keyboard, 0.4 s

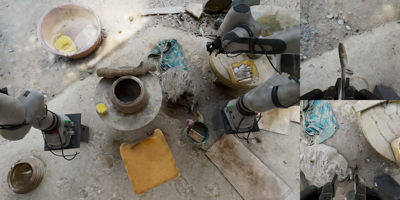R 390 919 597, 0 100 0, 98 0 -22, 35. L -953 1006 342, 0 100 1, 94 0 35, 13. Camera 1448, -1 95 30, 100 2 0

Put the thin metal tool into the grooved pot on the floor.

R> x1 L> a48 f39 s100 q16 x13
